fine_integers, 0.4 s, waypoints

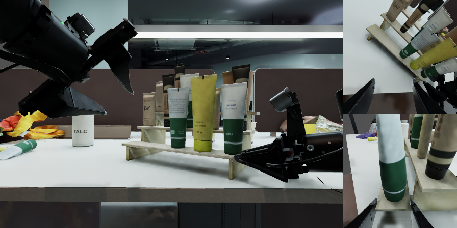R 317 -134 39, 54 83 -17, 84 -55 -1, 49. L 265 88 137, 83 -36 -43, -5 -81 59, 52. Camera -38 -5 116, 100 2 0, 2 -100 0
31716,-13437,3902,-17781,-9530,-14941,4883,26510,8824,13736,22395,3352,12105,5151

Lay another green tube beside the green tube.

31717,-13436,3902,-17781,-9526,-14938,4167,31080,4350,13185,22057,-2377,15452,5068
